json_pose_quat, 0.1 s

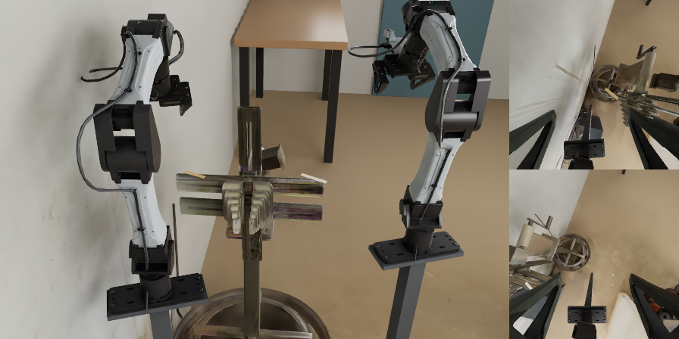R 275 -350 1269, 48 1 -88, 2 -100 0, 98. L 271 252 1267, 48 -1 -88, -3 -100 0, 98. Camera -839 306 1763, 83 -21 -51, -25 -97 0
{"right": {"position": [0.275, -0.350, 1.269], "rotation": [0.003, -0.969, -0.007, -0.248], "gripper": 0.098}, "left": {"position": [0.271, 0.252, 1.267], "rotation": [0.003, 0.969, -0.013, 0.248], "gripper": 0.098}}

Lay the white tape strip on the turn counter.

{"right": {"position": [0.273, -0.346, 1.268], "rotation": [0.005, -0.968, -0.019, -0.250], "gripper": 0.058}, "left": {"position": [0.271, 0.251, 1.265], "rotation": [0.007, 0.968, -0.029, 0.248], "gripper": 0.058}}
